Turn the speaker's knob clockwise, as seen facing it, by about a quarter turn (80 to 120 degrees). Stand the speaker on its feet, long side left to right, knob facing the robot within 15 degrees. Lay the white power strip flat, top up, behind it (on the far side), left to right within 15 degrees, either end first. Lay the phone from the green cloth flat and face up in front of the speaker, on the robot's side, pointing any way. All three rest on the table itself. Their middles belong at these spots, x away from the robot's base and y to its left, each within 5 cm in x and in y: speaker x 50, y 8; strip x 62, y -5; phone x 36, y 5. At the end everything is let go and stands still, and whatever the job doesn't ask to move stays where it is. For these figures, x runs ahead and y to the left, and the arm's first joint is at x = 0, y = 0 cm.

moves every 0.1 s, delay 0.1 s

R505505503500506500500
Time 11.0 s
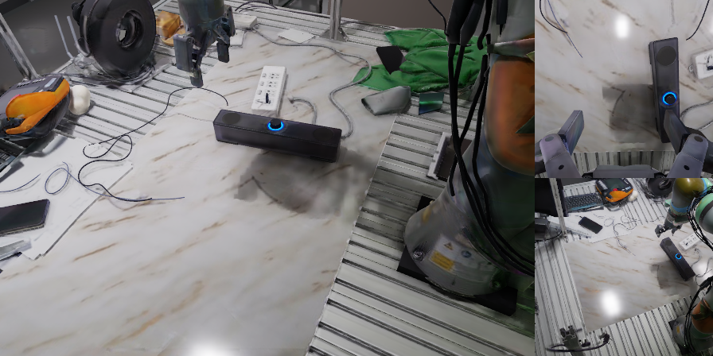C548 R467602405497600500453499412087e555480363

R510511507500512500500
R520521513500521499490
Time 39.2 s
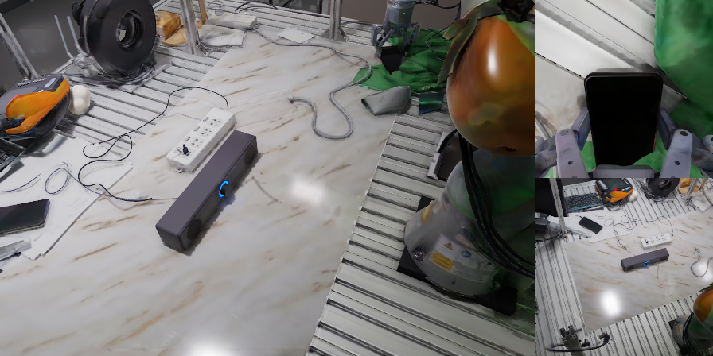C548 R590665521500600496400500494073e580532435

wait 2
R500489500
R500479500
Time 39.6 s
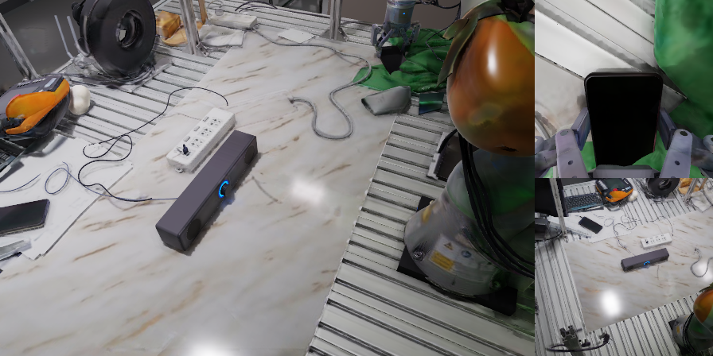C548 R590665521500600496400500494073e580532435

R497461499
R495449496501498500490
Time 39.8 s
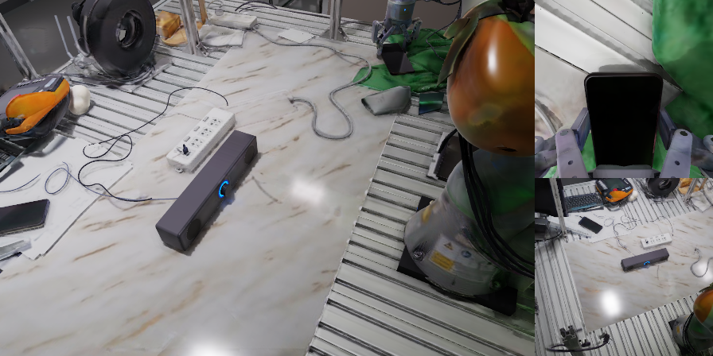C548 R589660520500600496400500494073e580529434

R484452481501494500490
R475461467501492500490
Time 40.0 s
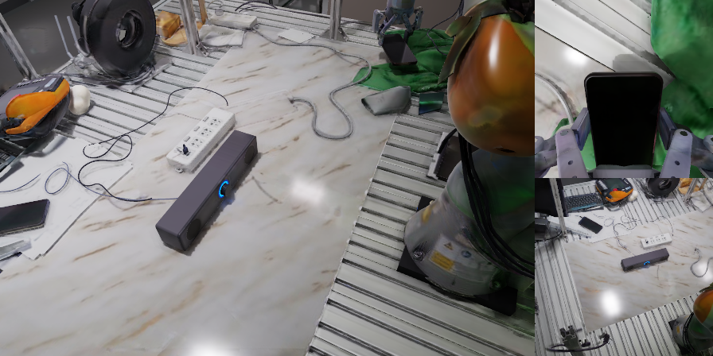C548 R588651518500600496400500492073e579523430

R463478452501490500490
R459488446501488500490
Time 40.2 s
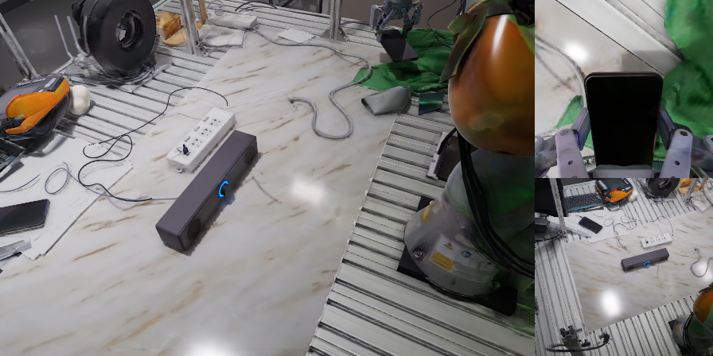C548 R583646511501600496401500487073e577514424

R456494440499488500490
R457495441500488500490
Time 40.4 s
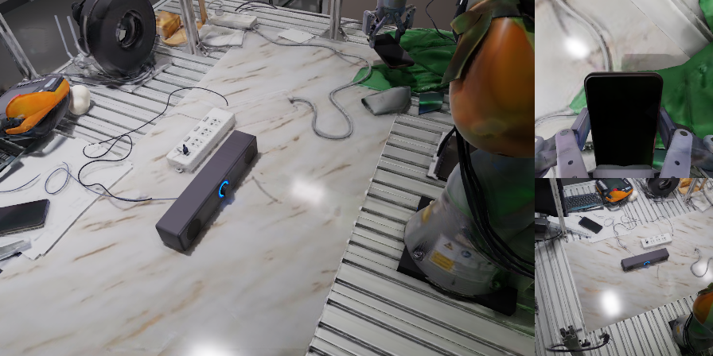C548 R575645500501600497402500479073e573506416

R457495442500487500490
R457495441500487500490
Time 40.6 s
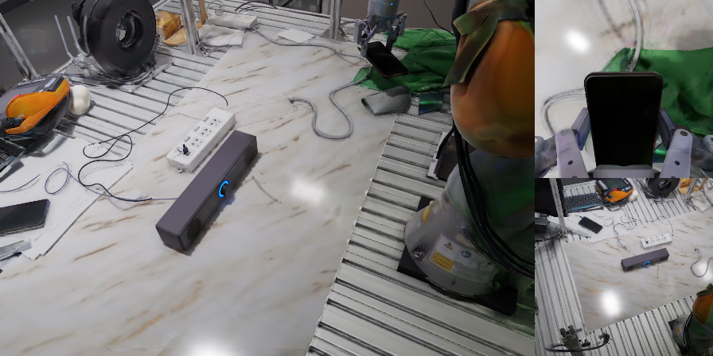C548 R567645489501600497404500471073e570500409

R457496443500488501490
R458496442500488501490
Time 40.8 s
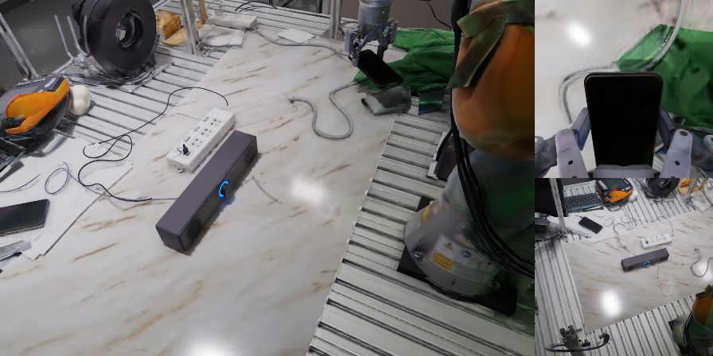C548 R559645478501600497407500463073e568494402

R459497442500487500490
R458497441500487500490
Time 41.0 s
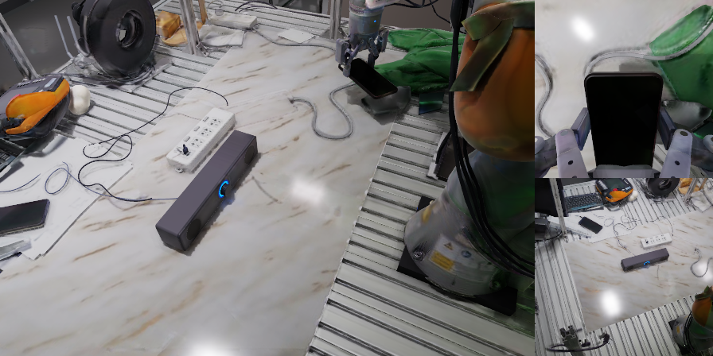C548 R551644467501600497410500456073e567490395

R457497442501487500490
R458497442501487500490
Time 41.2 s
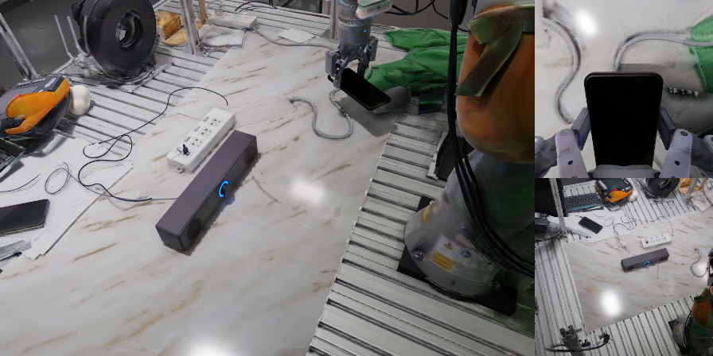C548 R543644455502600497414500449073e565487389

R458497442500487500490
R458497442500487500490
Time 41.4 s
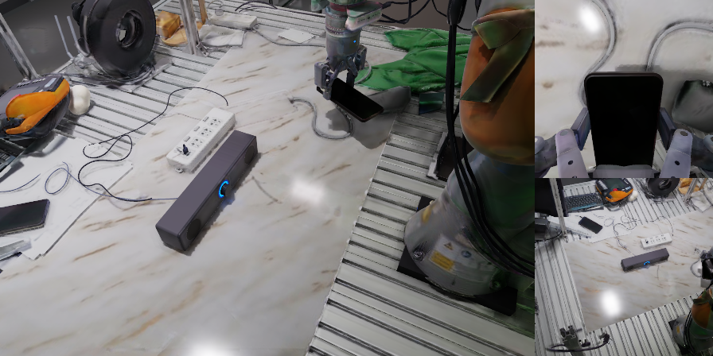C548 R535644444502600497419500442073e564484383

R458498443500487500490
R458498442500487500490
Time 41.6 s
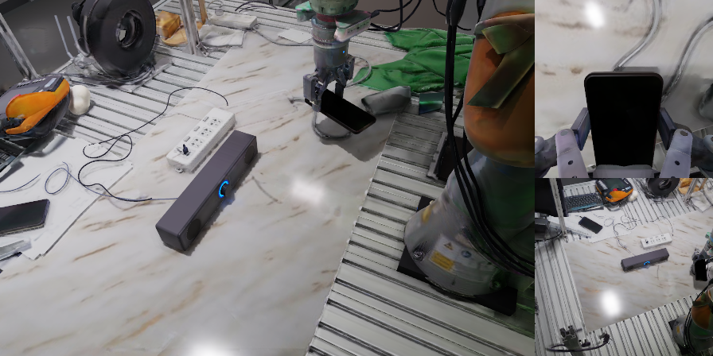C548 R527644433503600497424500436073e563483378

R458498442501487500490
R458498442501486501490
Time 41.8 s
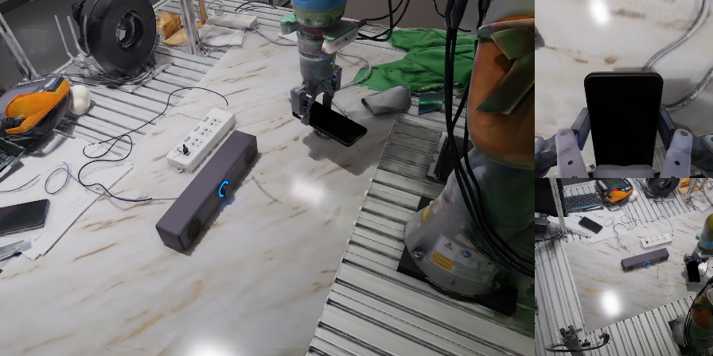C548 R521644424503600497427500431073e562482374

R458499441500486501490
R459499442500487500490
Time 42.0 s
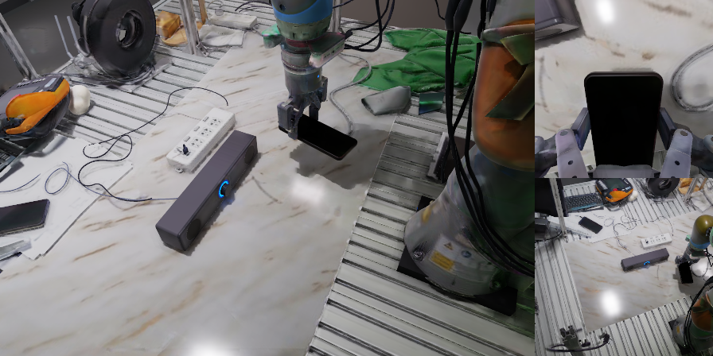C548 R511644410503600498435500424073e560481369

R458500442500486500490
R459501442500486500490
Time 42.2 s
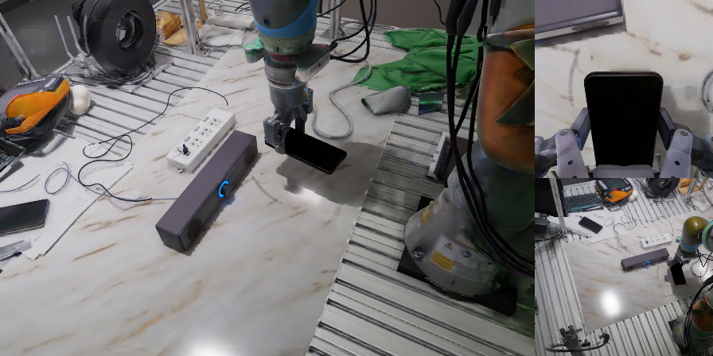C548 R503644399503600498441500419073e558480367

R466511451500489500490
R472520460500490500490
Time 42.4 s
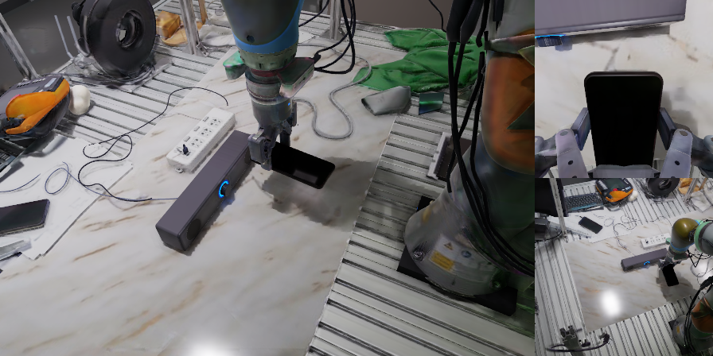C548 R495645389503600498448500415073e555481365

R485533476500494499490
R494541488500497499490
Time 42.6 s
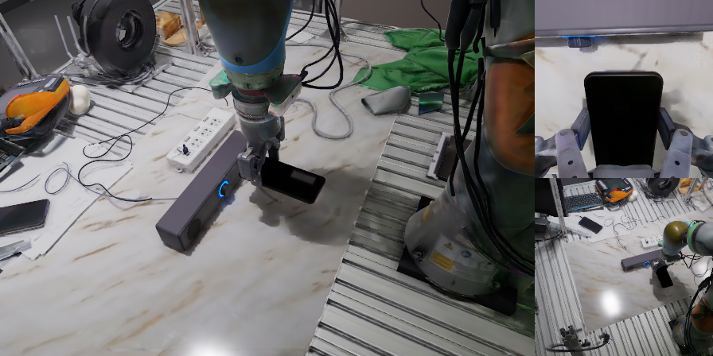C548 R490649382502600499453500412073e550483366

R501538495
R504531497
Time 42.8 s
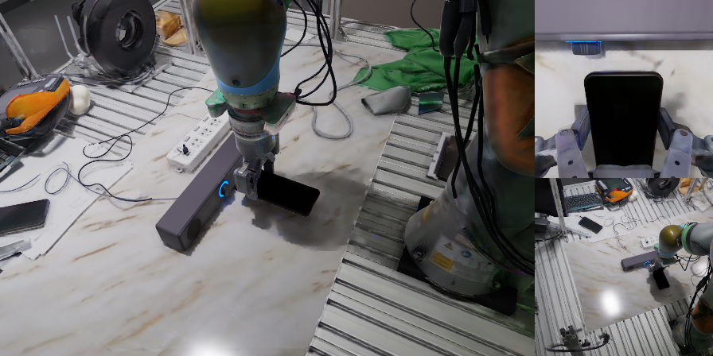C548 R488657381502600499454500411073e544486368

R503521499
R503515500
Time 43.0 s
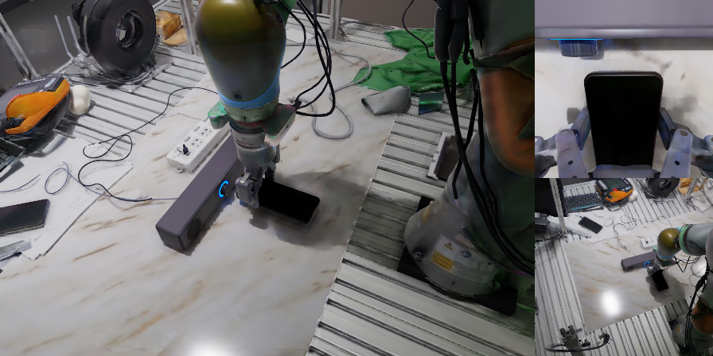C548 R489662380503600499454500411073e540488370

R502507500
R501503500
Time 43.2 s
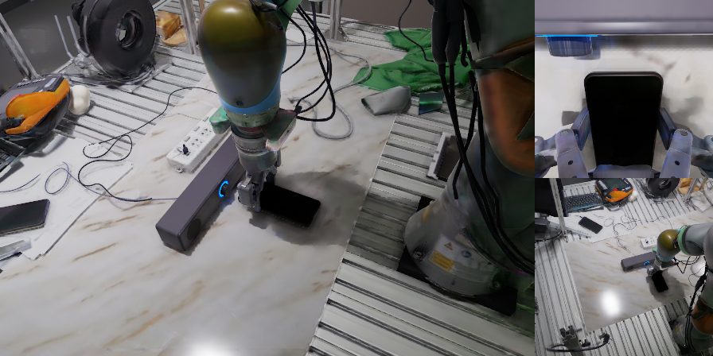C548 R489664380503600499454500411073e538489370

hold
hold
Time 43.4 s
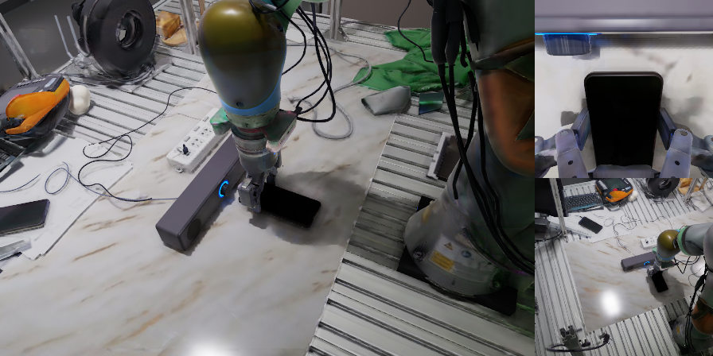C548 R489665380503600499454500411073e537490371

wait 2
R500496500500500501514
R500493500500500500514
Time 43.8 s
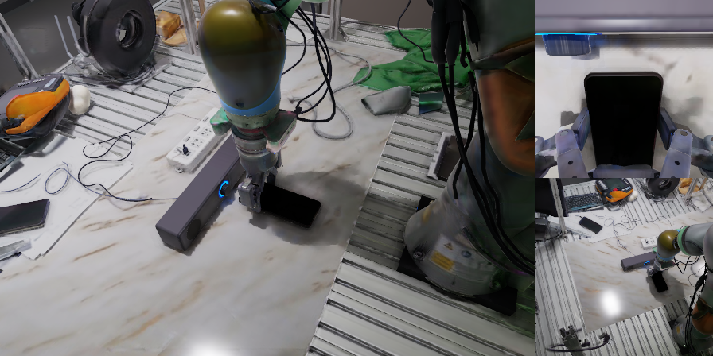C548 R489665380503600499454500411073e537490371

R499477500500500500515
R498464500500500501508
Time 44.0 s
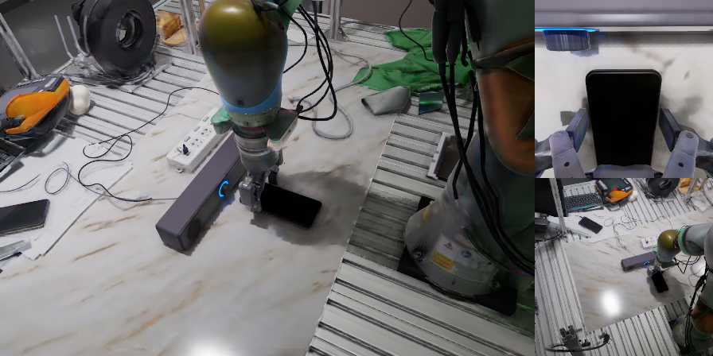C548 R490663380504600499454501411083e539488370

R495448502
R496439502
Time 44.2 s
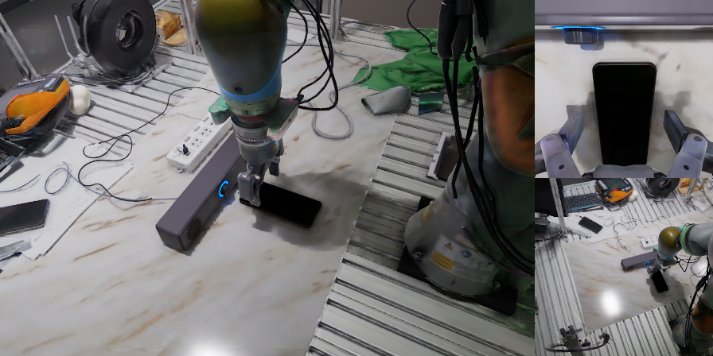C548 R491655380505600498454500411087e545485367

R493436502
R493438503
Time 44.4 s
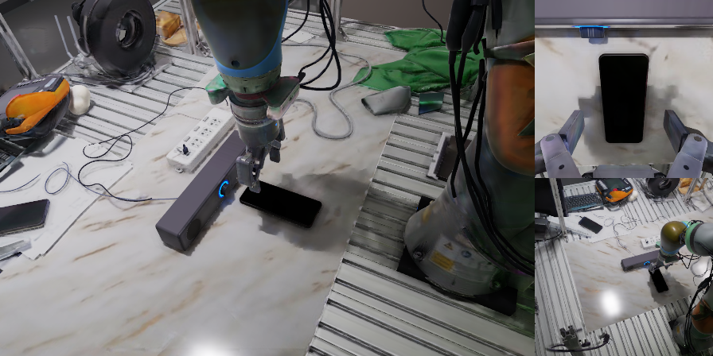C548 R491644380505600498454500411087e553481363

R494451502
R495463502
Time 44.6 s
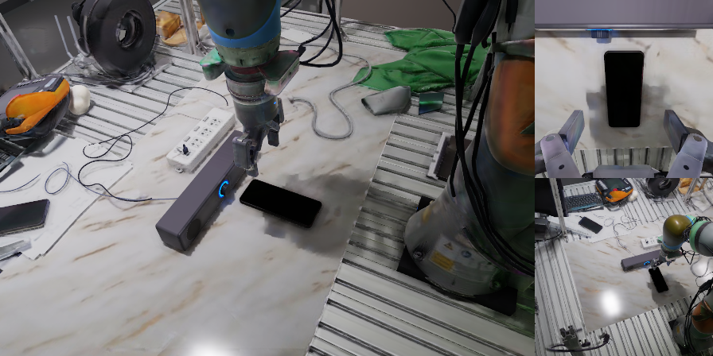C548 R491633380504600498454500411087e560479360

R497481501
R497492501
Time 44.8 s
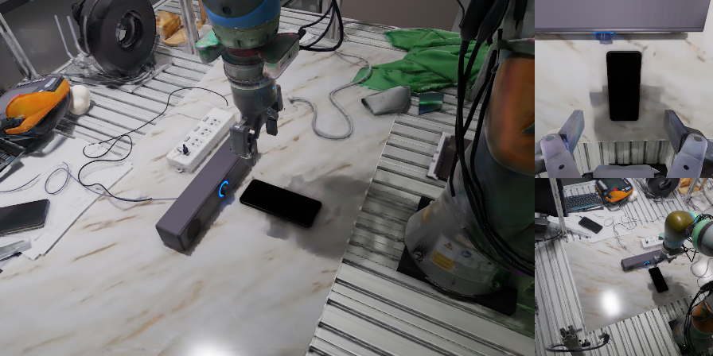C548 R490627380503600499454500411087e563478358

R499498500
hold
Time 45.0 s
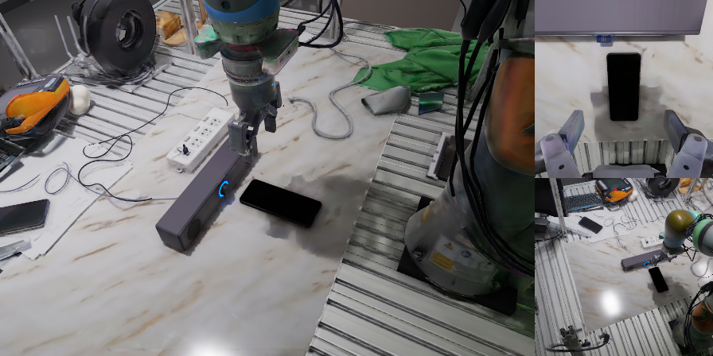C548 R490626380503600499454500411087e564477357

hold
hold
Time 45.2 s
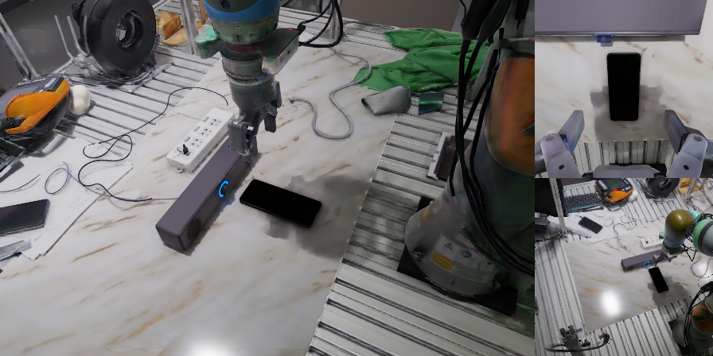C548 R490626380503600499454500411087e564477357

hold
hold
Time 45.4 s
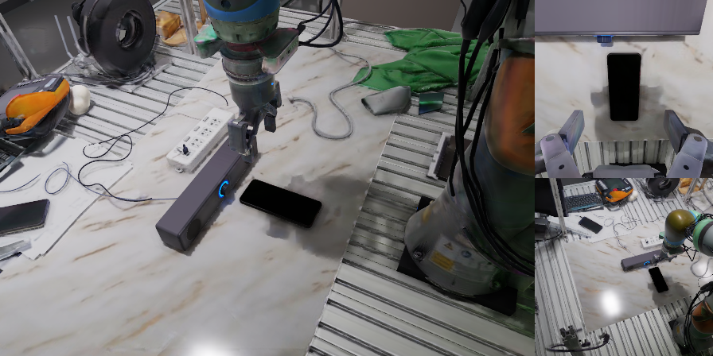C548 R489626380503600499454500411087e564477357

hold
hold
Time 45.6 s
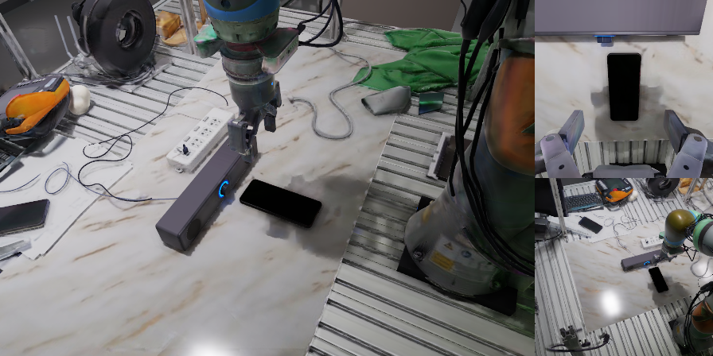C548 R489626380503600499454500411087e564477357

hold
hold
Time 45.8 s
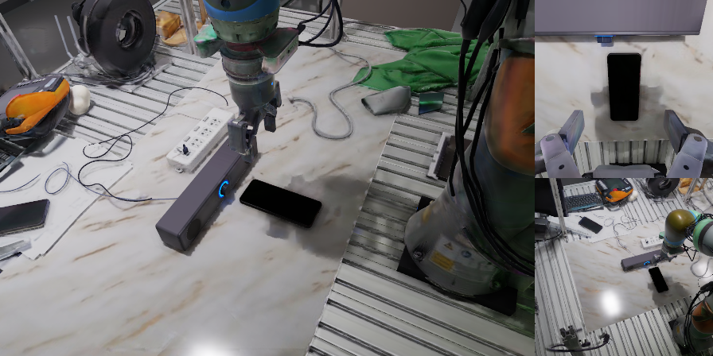C548 R489626380503600499454500411087e564477357

hold
hold
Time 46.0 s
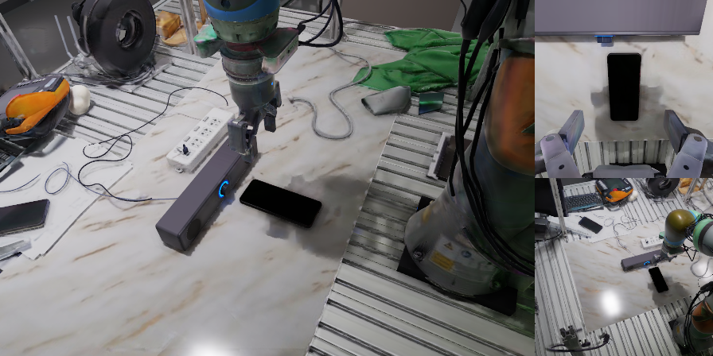C548 R489626380503600499454500411087e564477357

done
